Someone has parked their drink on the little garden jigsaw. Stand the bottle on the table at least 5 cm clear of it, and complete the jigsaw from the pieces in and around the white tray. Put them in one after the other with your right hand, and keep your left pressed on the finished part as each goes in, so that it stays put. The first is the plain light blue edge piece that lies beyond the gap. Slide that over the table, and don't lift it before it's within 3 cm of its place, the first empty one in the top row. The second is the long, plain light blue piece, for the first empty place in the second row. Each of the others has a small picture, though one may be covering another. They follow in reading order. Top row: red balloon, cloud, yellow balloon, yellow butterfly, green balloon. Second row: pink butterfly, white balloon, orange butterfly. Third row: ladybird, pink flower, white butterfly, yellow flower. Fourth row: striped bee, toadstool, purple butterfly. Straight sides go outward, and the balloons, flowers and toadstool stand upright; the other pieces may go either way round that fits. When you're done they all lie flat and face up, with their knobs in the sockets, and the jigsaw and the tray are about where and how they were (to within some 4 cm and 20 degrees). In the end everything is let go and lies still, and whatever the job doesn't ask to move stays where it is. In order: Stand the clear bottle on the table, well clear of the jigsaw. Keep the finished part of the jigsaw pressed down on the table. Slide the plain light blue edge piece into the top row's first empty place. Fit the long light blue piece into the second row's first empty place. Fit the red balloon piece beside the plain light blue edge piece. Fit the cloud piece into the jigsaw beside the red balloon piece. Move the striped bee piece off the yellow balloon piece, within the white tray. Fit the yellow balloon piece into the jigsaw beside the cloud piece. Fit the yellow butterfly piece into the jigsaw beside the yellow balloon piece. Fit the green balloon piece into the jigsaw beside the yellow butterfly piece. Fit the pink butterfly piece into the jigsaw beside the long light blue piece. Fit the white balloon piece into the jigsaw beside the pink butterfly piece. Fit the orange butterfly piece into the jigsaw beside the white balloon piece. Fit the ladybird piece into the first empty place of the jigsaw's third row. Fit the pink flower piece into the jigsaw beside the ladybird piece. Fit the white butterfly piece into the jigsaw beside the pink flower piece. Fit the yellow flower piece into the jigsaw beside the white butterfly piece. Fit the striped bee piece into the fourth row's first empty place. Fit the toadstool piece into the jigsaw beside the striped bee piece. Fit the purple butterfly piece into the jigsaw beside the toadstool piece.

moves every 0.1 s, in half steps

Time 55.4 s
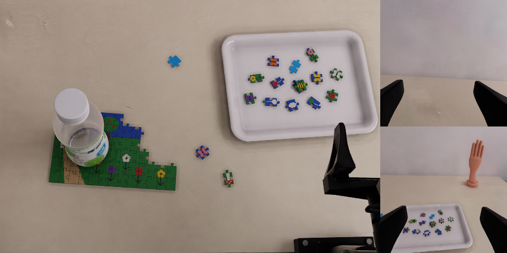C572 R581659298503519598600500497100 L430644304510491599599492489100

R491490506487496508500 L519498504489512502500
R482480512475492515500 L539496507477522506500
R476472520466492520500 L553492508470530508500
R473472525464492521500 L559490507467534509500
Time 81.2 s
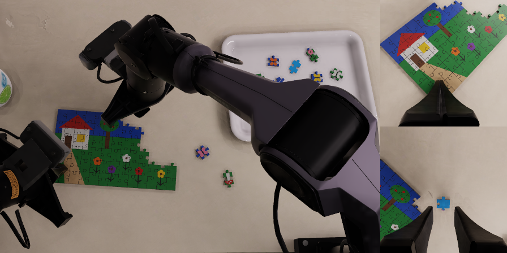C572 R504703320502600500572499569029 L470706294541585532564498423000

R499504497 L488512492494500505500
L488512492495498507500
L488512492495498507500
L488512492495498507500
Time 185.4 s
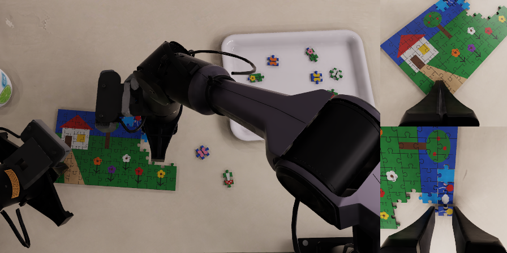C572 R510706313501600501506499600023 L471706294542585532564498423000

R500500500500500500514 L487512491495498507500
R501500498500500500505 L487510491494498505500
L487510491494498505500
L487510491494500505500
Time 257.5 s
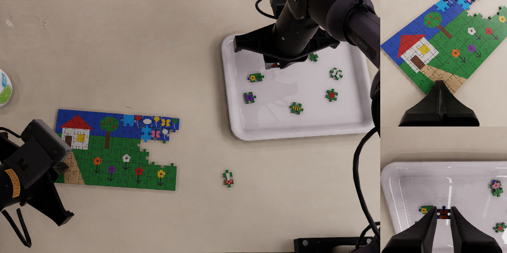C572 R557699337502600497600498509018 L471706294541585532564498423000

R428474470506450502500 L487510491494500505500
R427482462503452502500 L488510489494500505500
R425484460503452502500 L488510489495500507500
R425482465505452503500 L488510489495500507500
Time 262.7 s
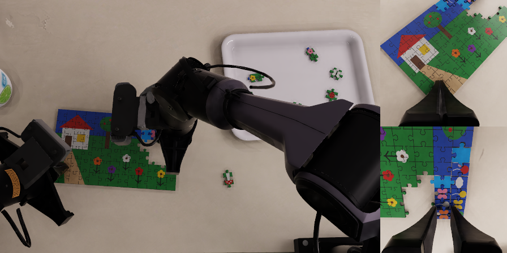C572 R516707309501600502507498600018 L471706294541585532564498423000

R507502493 L487510491494498505500
R507502493 L485512490494498505500
R506500495 L486512488495500507500
L488510489495500507500
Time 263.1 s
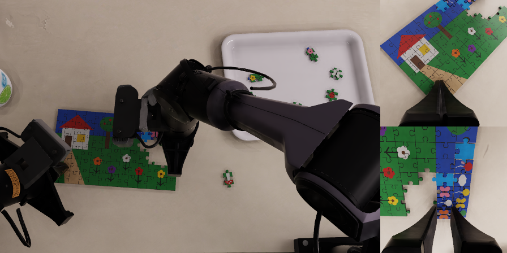C572 R517707308502600501507499600018 L471706294541585532564498423000

L487510491495500507500
L487510491494500505500
L487512491494500505500
L488512489494500505500
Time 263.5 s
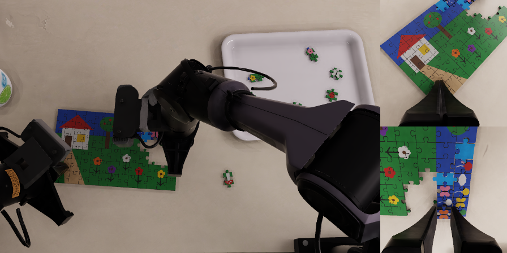C572 R517707308502600501507498600018 L471706294542585532564498423000

L488510489495500507500
L488510489495500507500
R492496502 L487510491495498507500
R485494504 L487510491495498507500
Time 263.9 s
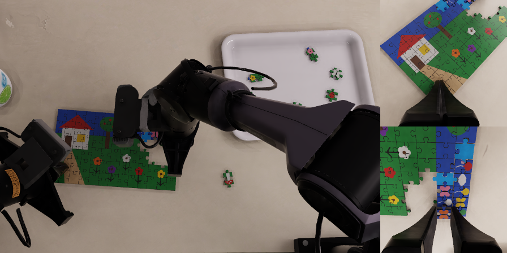C572 R516707308501600502507498600018 L471706294541585532564498423000

R479492505 L487510491495500507500
R481492504 L487510491494500505500
R487498501 L485510490494498505500
R492502497 L486512488494500505500
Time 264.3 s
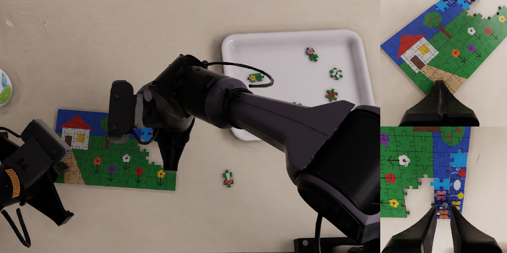C572 R515705309500600502506498600018 L471706294541585532564498423000

R499506497 L486512488495500507500
R503508495 L486512488495500507500
R508510496 L487510491495500507500
R513514495 L487510491494498505500
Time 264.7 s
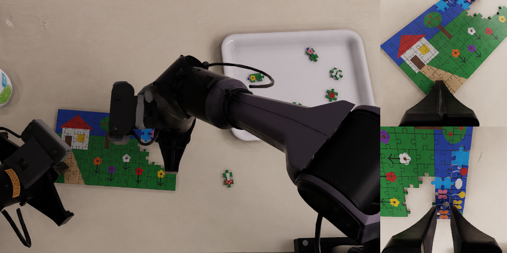C572 R515706308501600502506498600018 L471706294541585532564498423000

R512512496 L487510491494498505500
R506508499 L488510489495500507500
R502504501 L486512488495500507500
L485512490495500507500
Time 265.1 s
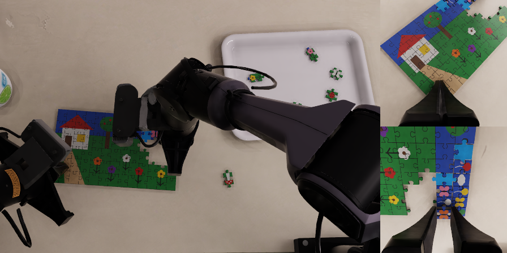C572 R517706308502600501507499600018 L471706294541585532564498423000

L487510491494500505500
L487510491494500505500
L488510489494500505500
L486512488495500507500
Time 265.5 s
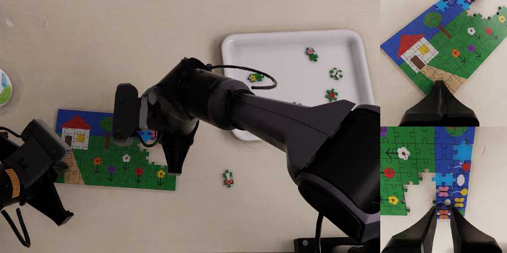C572 R516706308501600502507498600018 L471706294542585532564498423000

L486512488495500507500
L487510491495500507500
L487510491495498507500
L485510490495498507500
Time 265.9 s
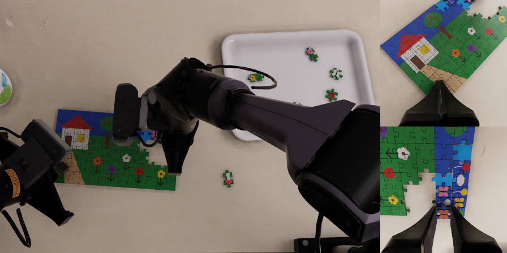C572 R516706308501600502507498600018 L471706294541585532564498423000

L487510491494500505500
L485512490494500505500
L486512488494500505500
L488512489495500507500
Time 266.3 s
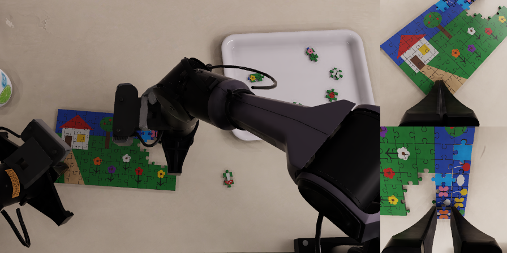C572 R516706308501600502507498600018 L471706294542585532564498423000

L488510489495498507500
R493498500 L487510491495498507500
R486496500 L487510491494498505500
R480492501 L487510491494500505500
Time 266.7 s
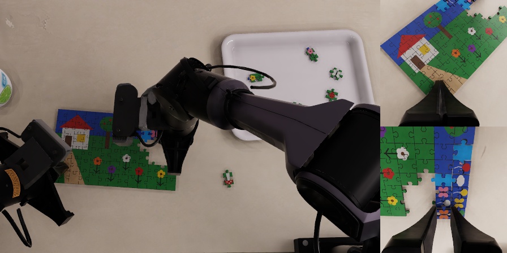C572 R516707308501600502507498600018 L471706294541585532564498423000

R482492502 L488510489494500505500
R486492500 L488512489495500507500
R495496497 L486512488495500507500
R502500497 L487510491495500507500
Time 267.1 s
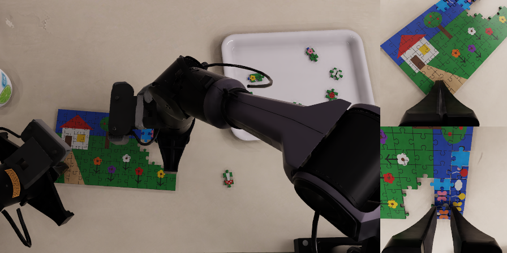C572 R515706309501600502506498600018 L471706294541585532564498423000

R506502495 L487510491495500507500
R512504494 L487510491494500505500
R511502495 L488510489494500505500
R504498501 L488510489495500507500
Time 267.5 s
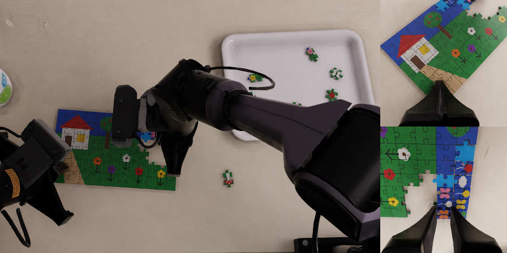C572 R516707308502600501507499600018 L471706294541585532564498423000

L486512488495500507500
L485512490495500507500
L487510491494500505500
L487510491494500505500
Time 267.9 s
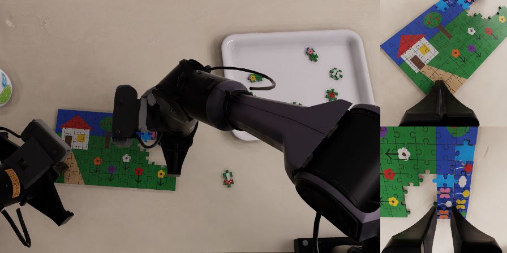C572 R516707308501600501507499600018 L471706294541585532564498423000

L488510489495500507500
L488510489495500507500
L485512490495500507500
L485512490495498507500
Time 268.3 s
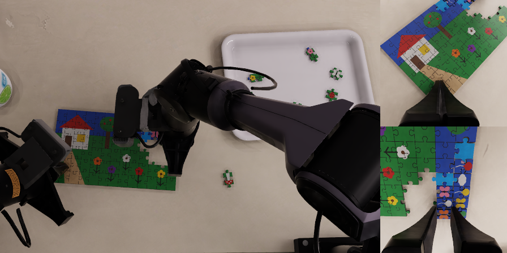C572 R517707308502600501507499600018 L471706294541585532564498423000

L488510489495498507500
L487510491495500507500
L487510491494500505500
L488510489494500505500
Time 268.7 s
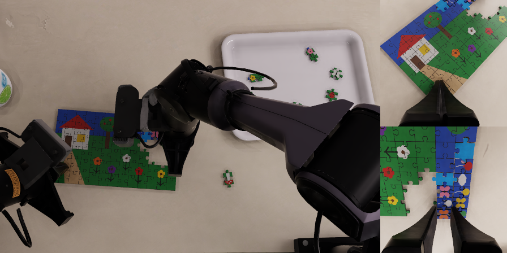C572 R517707308502600501507499600018 L471706294541585532564498423000

L486512488494500505500
L486512488495500507500
L485510490494498505500
R487492501 L487510491495500507500
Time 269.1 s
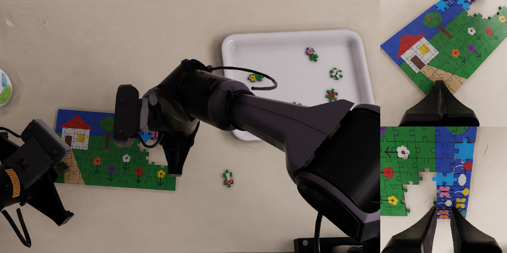C572 R517707308501600501507499600018 L471706294541585532564498423000

R478486504 L486512488495500507500
R478488504 L486512488495500507500
R483492503 L485510490494500505500
R496500499 L487510491494498505500
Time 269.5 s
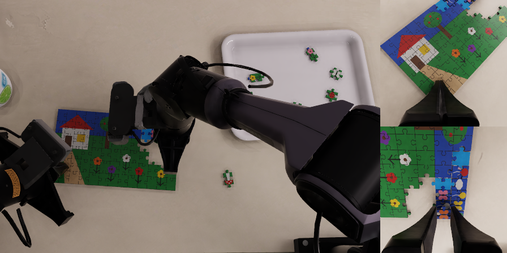C572 R515706308501600502507498600018 L471706294541585532564498423000

R501504498 L486512488494500505500
R507508497 L486512488495500507500
R512510496 L485512490495500507500
R511508498 L487510491495500507500
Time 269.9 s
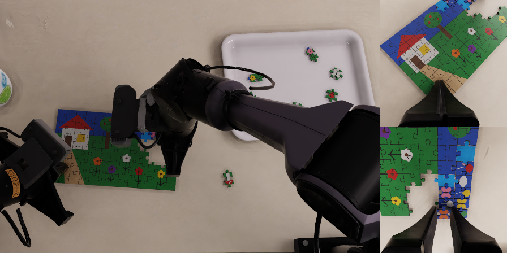C572 R516707307502600501507499600018 L471706294541585532564498423000

R503504502 L487510491495500507500
R499500504 L488510489495500507500
R499500504 L485510490495500507500
R498500503 L487510491494498505500
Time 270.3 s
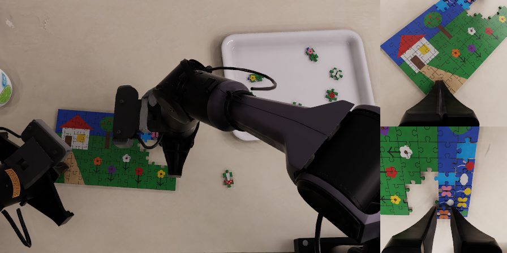C572 R517707307502600501507499600018 L471706294541585532564498423000

L485512490494498505500
L486512488494500505500
L486512488495500507500
L488510489495500507500
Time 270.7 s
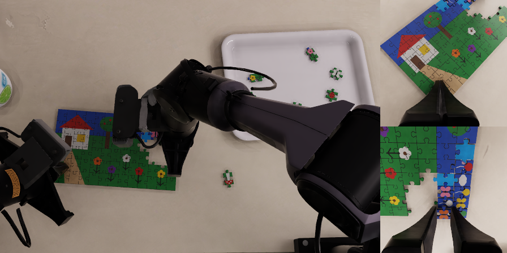C572 R516707308502600501507499600018 L471706294541585532564498423000

L487510491495500507500
L485512490494500505500
L485512490494498505500
L488510489494500505500
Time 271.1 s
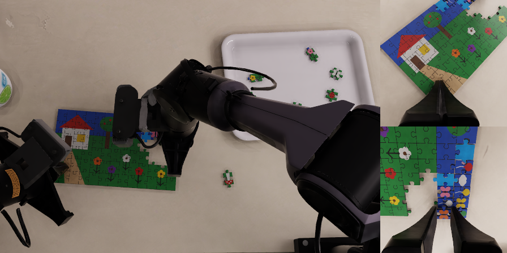C572 R516707308502600501507499600018 L471706294541585532564498423000

L488510489495500507500
L488510489495500507500
R493496503 L487510491495500507500
R486492503 L485512490494498505500
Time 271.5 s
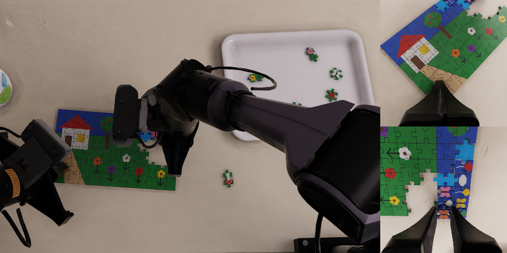C572 R516707308501600501507499600018 L471706294541585532564498423000

R481490504 L485512490494498505500
R483492503 L488510489495500507500
R488496499 L488510489495500507500
R493500495 L487510491495500507500
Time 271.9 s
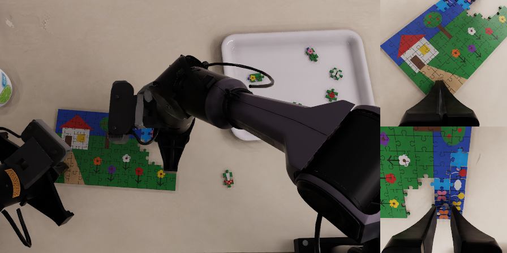C572 R515705309500600502507498600018 L471706294541585532564498423000

R498504496 L485510490494500505500
R503506495 L485512490494500505500
R509508494 L486512488494500505500
R513512492 L486512488495500507500
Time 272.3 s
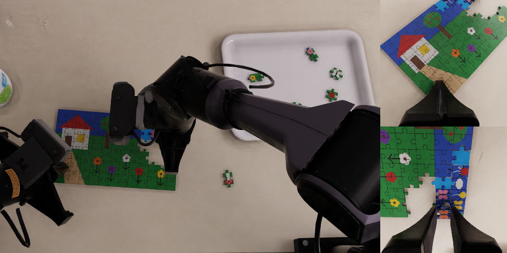C572 R515706308501600502507498600018 L471706294542585532564498423000

R512510494 L488510489495500507500
R506504499 L487510491495498507500
L485510490494498505500
L485512490494498505500
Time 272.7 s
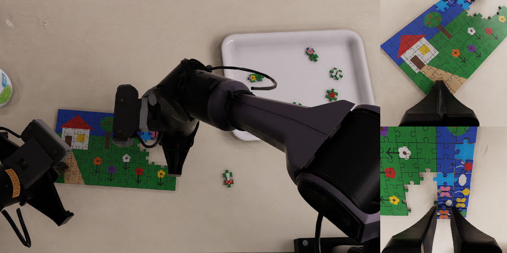C572 R517707308502600501507499600018 L471706294541585532564498423000

L486512488494498505500
L486512488495500507500
L488510489495500507500
L487510491495500507500
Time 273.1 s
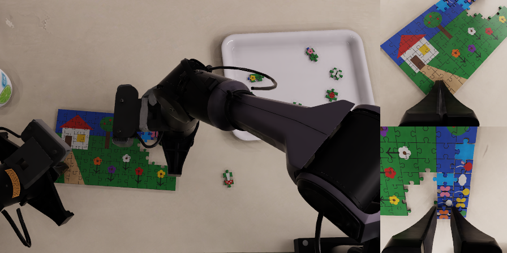C572 R517707308502600501507499600018 L471706294541585532564498423000

L487510491494500505500
L485512490494500505500
L486512488494500505500
L488510489495500507500
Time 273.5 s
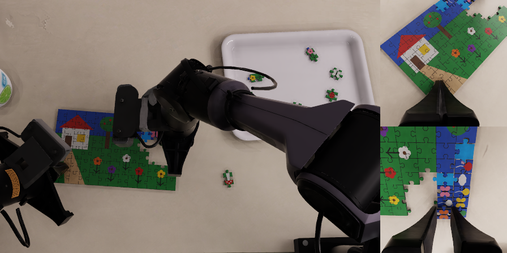C572 R517707308502600501507499600018 L471706294542585532564498423000

L488510489495500507500
L487510491495498507500
L485510490495498507500
L485512490495498507500
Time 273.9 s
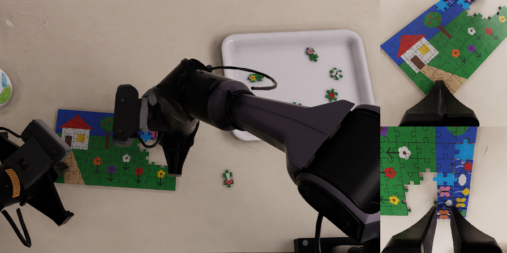C572 R517707308502600501507499600018 L471706294541585532564498423000

L485512490494498505500
L485512490494500505500
L488510489494500505500
L488510489495500507500
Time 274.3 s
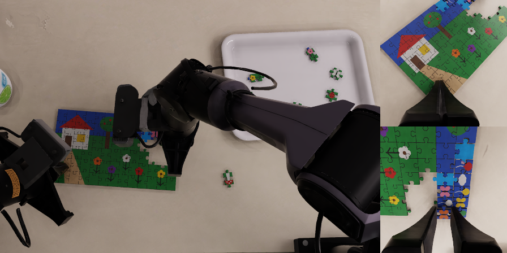C572 R517707308502600501507499600018 L471706294541585532564498423000

L488510489495500507500
L485512490495500507500
L485512490494498505500
L487510491494498505500
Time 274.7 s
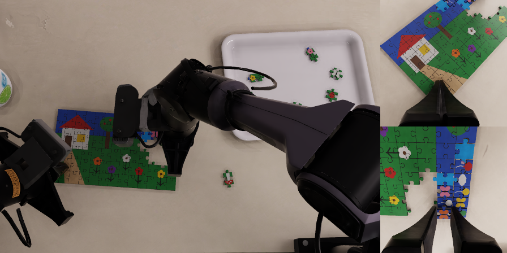C572 R517707308502600501507499600018 L471706294541585532564498423000

R492496502 L488510489495500507500
R485494504 L488510489495500507500
R479492505 L488510489494500505500
R483494500 L485510490494500505500
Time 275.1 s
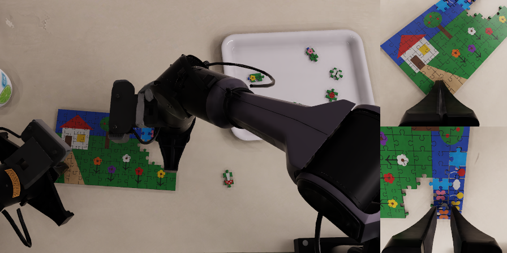C572 R514705309500600503507497600018 L471706294541585532564498423000

R491500496 L485512490494500505500
R497504493 L486512488495500507500
R503508492 L486512488495500507500
R508510491 L487510491495500507500
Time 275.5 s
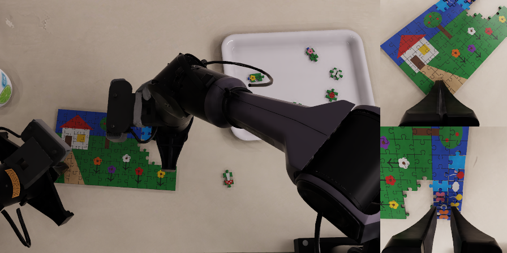C572 R514705309500600503507497600018 L471706294541585532564498423000

R513514492 L487510491495498507500
R517516490 L488510489494498505500
R516514491 L485512490494500505500
R511510495 L485512490494500505500
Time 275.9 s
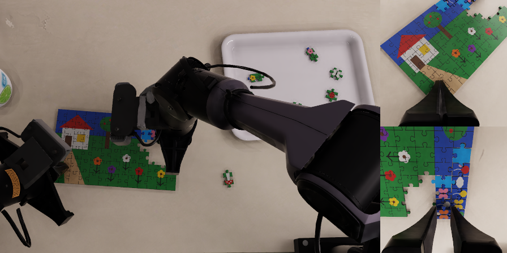C572 R516706308501600502507498600018 L471706294541585532564498423000

R507506497 L488510489495500507500
R504504498 L488510489495500507500
R504504498 L487510491495498507500
R502504497 L485512490494498505500
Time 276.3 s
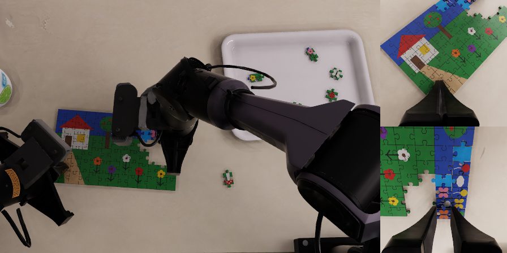C572 R516706308501600502507498600018 L471706294541585532564498423000

R502504497 L485512490494500505500
L488510489495500507500
L488510489495500507500
L487510491497500505500
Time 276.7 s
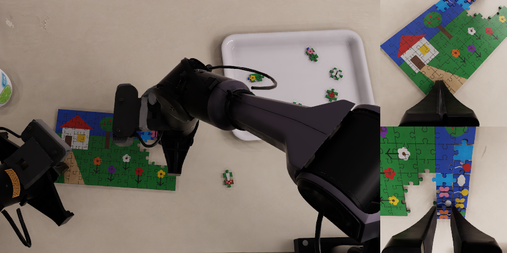C572 R516707308501600501507499600018 L471706294541585532564498423000

L487510491494500505500
L488508492495500504500
L490508490497500505500
L488510489495500507500
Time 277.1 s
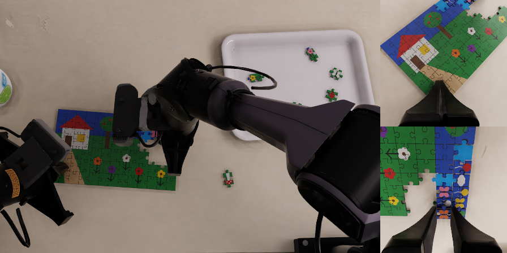C572 R516707308501600501507499600018 L471706294541585532564498423000

L488510492497500505500
L488510492497498505500
L488508492497498505500
L490508493497500505500
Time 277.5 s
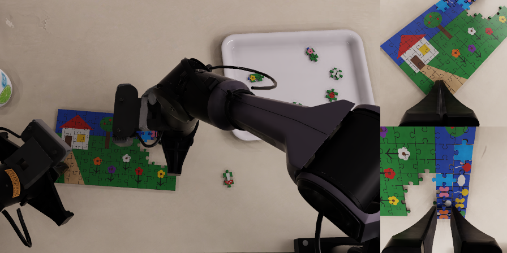C572 R516707308501600501507499600018 L471706294541585532564498423000

L490508493495500504500
L488508492495500504500
L490508490495500504500
L490508490497500505500
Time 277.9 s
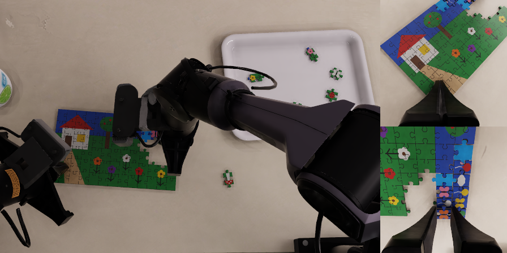C572 R516707308501600501507499600018 L471706294541585532564498423000

L490510490497500505500
R500500500500500500514 L488510492497500505500
R500500500498498499505 L490508493497500505500
L490508493497498505500
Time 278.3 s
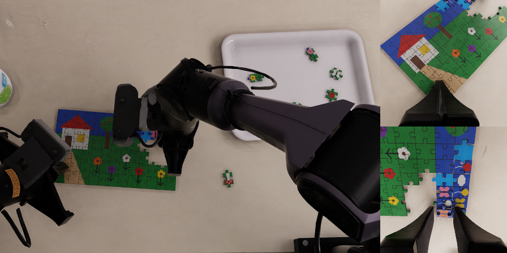C572 R516707308502600501507499600025 L471706294541585532564498423000

L490508493497500505500
L488508492497500505500
R498496503 L488508492495500504500
R498498503 L488508492495500504500
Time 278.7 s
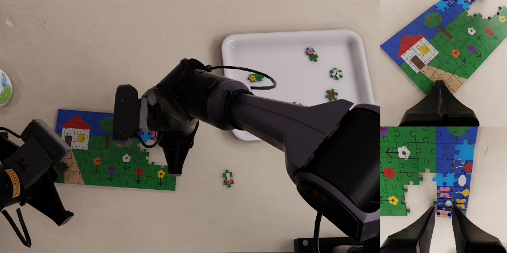C572 R516707308502600501506499600023 L471706294541585532564498423000

R499482502 L490510490495500504500
R499466502 L490510490497500505500
R514446505501516503510 L491508492497500505500
R526428511502532504510 L490508493497500505500
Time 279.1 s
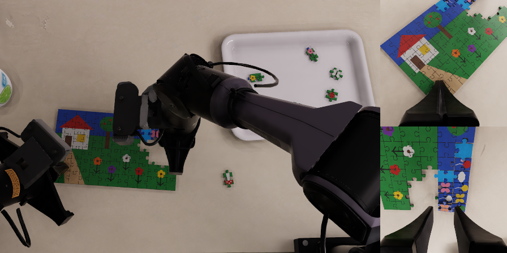C572 R517702308502600500509499600030 L471706294541585532564498423000

R552444519502542504505 L490508493497498505500
R573468521502544501500 L488508492497498505500
R570488515500534500500 L488508492497500505500
R576496514498532499500 L488508492495500504500
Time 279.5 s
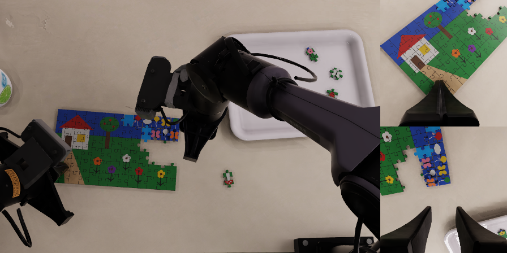C572 R527697311501600500530500595033 L471706294541585532564498423000

R580496519500534500500 L488508492495500504500
R572496519502532501500 L490510490497500505500
R574496520504532501500 L490510490497500505500
R577496522504534501500 L490508493497500505500
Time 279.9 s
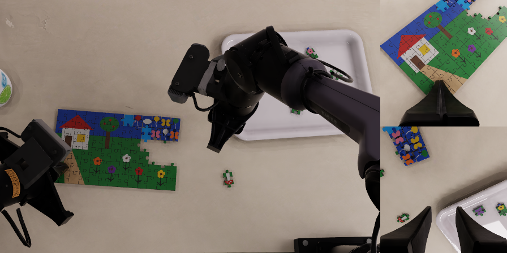C572 R539697313502600498546501589033 L471706294541585532564498423000

R571496520504530501500 L490508493497500505500
R576496521504532501500 L490508493497500505500
R580496521504532501500 L488508492497500505500
R574496520503530499500 L488508492495500504500
